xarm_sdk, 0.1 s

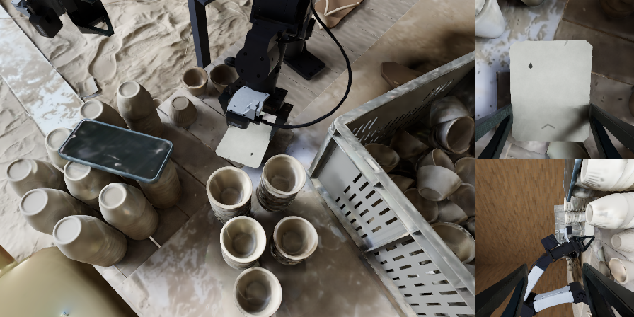R 383 47 207, -5 100 0, -3 0 -100, 68. L 264 338 47, 38 19 -91, 44 -90 0, 92. Camera 513 572 574, -30 -33 -89, -75 67 0
right.set_servo_cartesian([382.5, 46.7, 207.1, -90.2, 1.6, 2.6])
right.set_gripper_position(590)
left.set_servo_cartesian([263.9, 338.4, 46.9, -180.0, -25.1, 26.2])
left.set_gripper_position(795)

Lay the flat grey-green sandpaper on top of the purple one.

right.set_servo_cartesian([382.6, 46.7, 207.1, -90.1, 1.6, 2.6])
right.set_gripper_position(592)
left.set_servo_cartesian([231.4, 346.2, 50.2, -180.1, -24.9, 23.6])
left.set_gripper_position(769)
